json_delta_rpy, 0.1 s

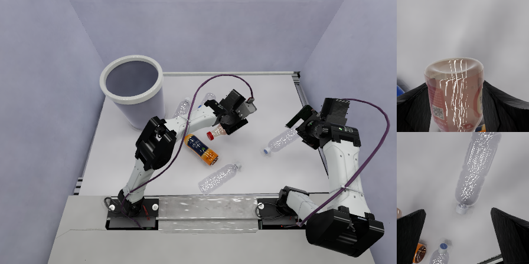R 258 -354 189, 61 -15 -78, -59 -74 -32, 86. L 347 -108 93, 35 -48 -81, -89 -45 -12, 54. Camera -113 42 851, 49 0 -87, -1 -100 0

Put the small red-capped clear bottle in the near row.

{"left": {"position": {"x": -9.5, "y": 23.7, "z": 0.8}, "rotation": {"roll": -0.4, "pitch": 0.2, "yaw": 4.4}, "grip": 0.16}}
